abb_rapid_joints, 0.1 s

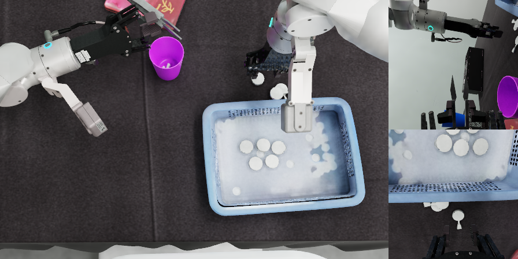R joints 88 36 -107 -85 -19 -42 62, 440 -138 73, 1 3 -100, -9 100 3, 34. L joints -54 43 90 -67 37 -39 42, 493 65 150, 36 -93 7, -12 -12 -98, 27. Camera 132 8 846, 25 -2 -97, 0 -100 2
T_ROB_R: MoveAbsJ [88.3,36.1,-106.5,-84.7,-18.9,-41.8,61.5], vmax, fine, tool0;
T_ROB_R: g_MoveTo 34.2;
T_ROB_L: MoveAbsJ [-54.1,43.4,89.8,-66.6,36.9,-39.3,42.1], vmax, fine, tool0;
T_ROB_L: g_MoveTo 26.6;

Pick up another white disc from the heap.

T_ROB_R: MoveAbsJ [87.3,34.0,-107.0,-82.1,-20.0,-42.8,61.0], vmax, fine, tool0;
T_ROB_R: g_MoveTo 33.4;
T_ROB_L: g_MoveTo 25.0;
